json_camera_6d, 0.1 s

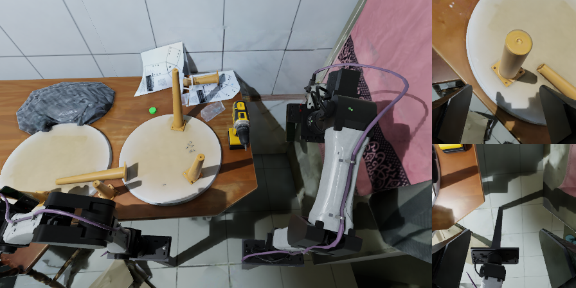R 255 -18 677, 0 1 100, 100 4 0, 87. L -638 198 739, -63 -34 70, 65 -73 23, 86. Camera 891, 1 -51 -86
{"right": {"position": [0.255, -0.018, 0.677], "rotation": [0.041, -0.999, 0.011, 0.999, 0.041, 0.002], "gripper": 0.087}, "left": {"position": [-0.638, 0.198, 0.739], "rotation": [-0.431, -0.600, -0.674, 0.648, -0.726, 0.232], "gripper": 0.086}}

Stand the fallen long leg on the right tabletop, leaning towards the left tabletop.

{"right": {"position": [0.255, -0.018, 0.677], "rotation": [0.041, -0.999, 0.011, 0.999, 0.042, 0.002], "gripper": 0.087}, "left": {"position": [-0.611, 0.190, 0.739], "rotation": [-0.576, -0.561, -0.595, 0.592, -0.788, 0.170], "gripper": 0.087}}
